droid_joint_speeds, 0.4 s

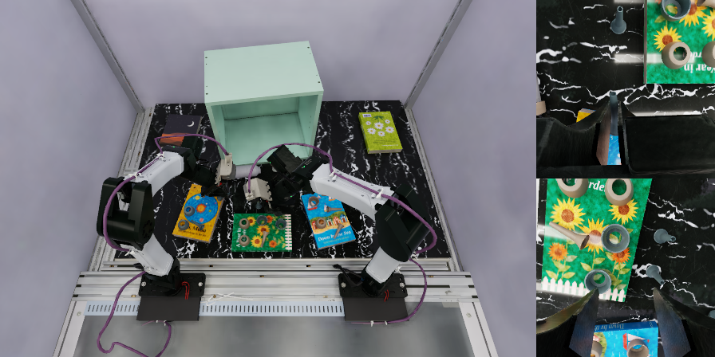R joints 45 96 71 -43 -25 -54, 223 -11 114, -6 54 -84, 97 22 7, 54. L joints -11 96 62 -49 46 74, 283 156 84, -4 -72 -69, -100 -2 8, 9. Camera -170 -14 957, 51 3 -86, 1 -100 -2

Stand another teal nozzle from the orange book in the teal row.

[0.37, 0.28, 0.41, -0.60, 0.56, 0.13, 0.36, -0.01, -0.05, -0.55, 1.13, 0.63, -0.57, 0.99]
